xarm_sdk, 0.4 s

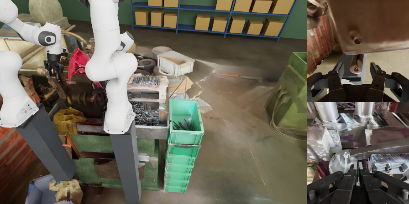R 361 -129 450, 0 64 -77, -100 0 1, 1. L 223 184 468, -26 20 -94, -20 -97 -15, 50. Camera -751 -565 1117, 75 5 -65, 7 -100 1
right.set_servo_cartesian([360.6, -129.0, 449.7, 179.6, 39.7, -90.3])
right.set_gripper_position(13)
left.set_servo_cartesian([223.1, 184.3, 468.5, -170.7, 17.0, -8.7])
left.set_gripper_position(498)

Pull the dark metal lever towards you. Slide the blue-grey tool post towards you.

right.set_servo_cartesian([344.8, -122.4, 441.0, 179.8, 39.8, -90.2])
right.set_gripper_position(0)
left.set_servo_cartesian([219.3, 186.3, 456.8, -170.5, 17.1, -8.4])
left.set_gripper_position(58)
